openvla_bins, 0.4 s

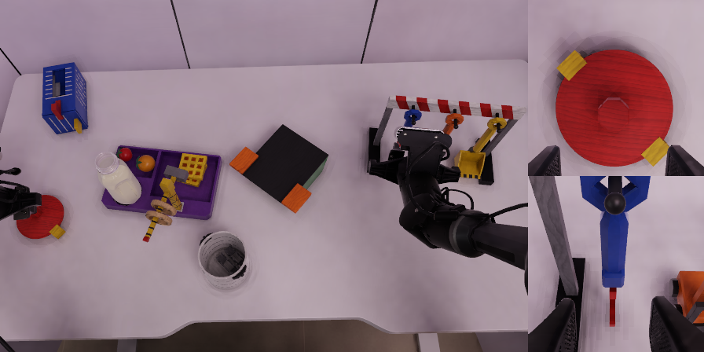R 258 -45 824, 13 -50 86, 99 11 -8, 34. L -440 57 812, -2 17 99, 99 -11 4, 49. Camera 850, -3 -44 -90

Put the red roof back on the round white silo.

128 128 128 128 128 128 89 126 127 131 128 128 128 127
